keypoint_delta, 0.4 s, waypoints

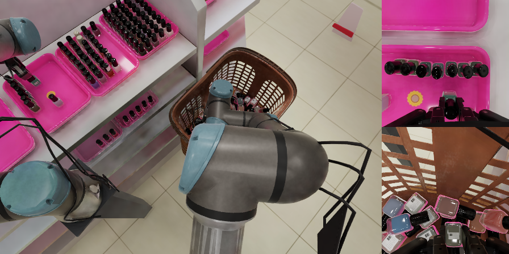R 63 1005 328, -12 97 -22, -89 0 45, 26. L -539 692 440, 0 100 0, -71 0 71, 19. Camera 750, -1 94 35, 100 1 0

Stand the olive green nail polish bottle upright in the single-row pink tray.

R500501499477500511523501488 L500501499515501487488500514
